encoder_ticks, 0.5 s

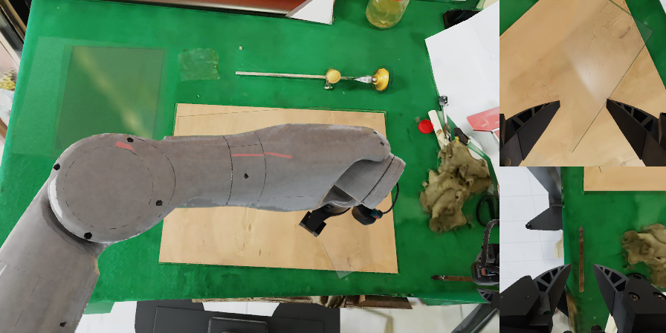R joints -113 53 55 -116 39 -9 26, 246 -452 62, 0 0 -100, 100 4 0, 38. L joints -1 -105 23 -64 -30 41 -62, 360 -166 17, 0 0 -100, -85 53 0, 85. Camera 190 -35 750, 31 3 -95, 8 -100 0
763,2656,2671,729,2491,1942,2339,38,2042,855,2306,1324,1710,2518,1340,85

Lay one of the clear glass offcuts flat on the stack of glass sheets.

764,2656,2669,729,2492,1941,2339,40,2044,859,2306,1320,1711,2519,1343,31
